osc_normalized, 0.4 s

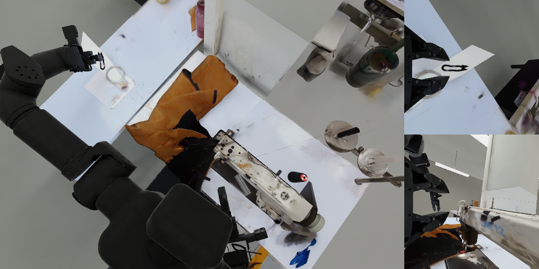R 183 -50 212, 60 80 6, 14 -3 -99, 49. L 257 796 94, 29 41 -87, 82 -58 0, 41. Camera 169 36 1076, 15 12 -98, 65 -76 0

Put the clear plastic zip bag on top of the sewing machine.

[0.059, -0.138, -0.201, -0.532, -0.211, 0.211, 0.50, 0.000, 0.000, 0.000, 0.000, 0.000, 0.000, 0.23]
